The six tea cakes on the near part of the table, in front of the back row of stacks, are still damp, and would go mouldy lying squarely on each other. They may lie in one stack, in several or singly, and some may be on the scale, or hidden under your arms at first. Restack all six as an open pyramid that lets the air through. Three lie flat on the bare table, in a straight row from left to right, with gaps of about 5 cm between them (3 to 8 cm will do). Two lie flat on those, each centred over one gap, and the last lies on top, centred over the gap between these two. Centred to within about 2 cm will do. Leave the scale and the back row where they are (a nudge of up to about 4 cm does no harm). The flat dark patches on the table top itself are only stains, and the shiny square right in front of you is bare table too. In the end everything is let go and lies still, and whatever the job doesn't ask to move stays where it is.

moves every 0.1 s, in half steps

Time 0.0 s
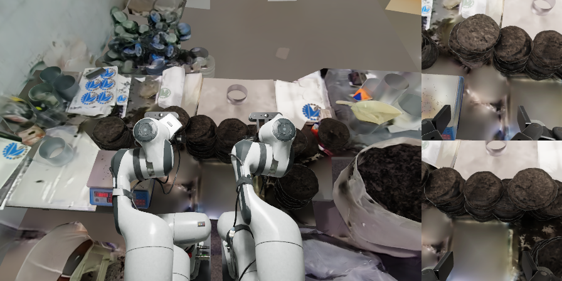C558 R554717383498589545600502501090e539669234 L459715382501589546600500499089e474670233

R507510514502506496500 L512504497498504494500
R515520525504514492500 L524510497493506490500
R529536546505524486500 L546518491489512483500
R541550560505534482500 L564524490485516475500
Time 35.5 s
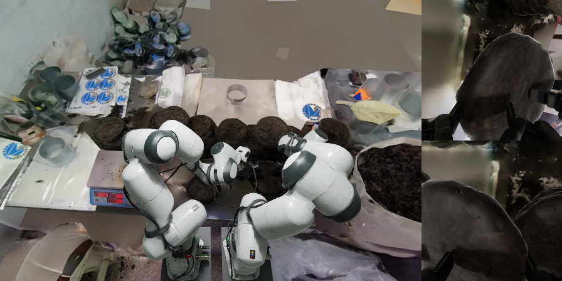C558 R593796377469594485595532505090e578652307 L563793372559580496580442517064e453663345

R341510491493472512500 L478458507501474484500
R349526488495474512500 L487472513503476482500
R357540488493476512500 L497486516503478482500
R371556487493480512500 L513506521503480480500
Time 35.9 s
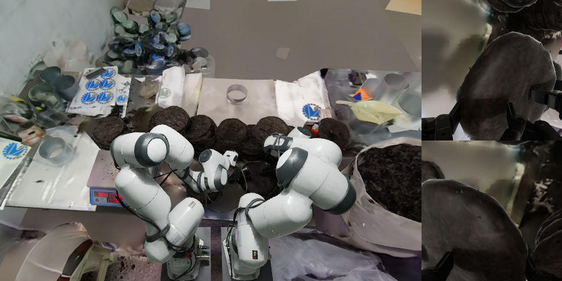C558 R581799379471594482593532516090e575651310 L551796371558581503578443525064e446663341

R383570486493482512500 L526522527505484480500
R401584487493488514500 L546536530505490478500
R415592489493492514500e575560554 L560550527503494478500
R427598488493496516500e577566558 L575560524503498478500
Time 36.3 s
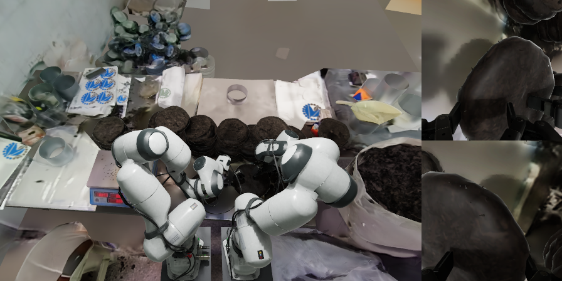C558 R573810378474594479592531524090e581656317 L543806371557582509577443530063e444671349

R433600488493500514500 L586566527503500478500
R435600490493500514500 L592570529503502478500
R433600488493500512500 L594572529503502478500
R429596484493500512500 L596570529505502478500
